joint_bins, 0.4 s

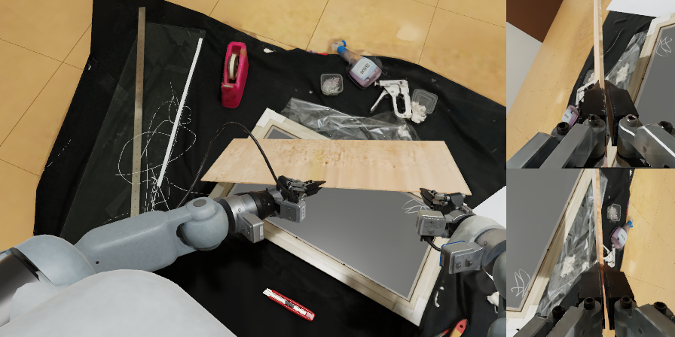R joints -33 51 -1 95 -35 20 -55, 575 -93 368, 46 58 -67, 48 47 74, 3. L joints 78 -58 -7 -110 30 8 5, 478 88 316, 86 -42 -29, -48 -46 -75, 3. Camera 111 -2 1187, 31 25 -92, 62 -78 0

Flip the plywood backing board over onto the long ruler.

131 129 127 126 129 130 126 0 128 128 127 127 127 129 128 0
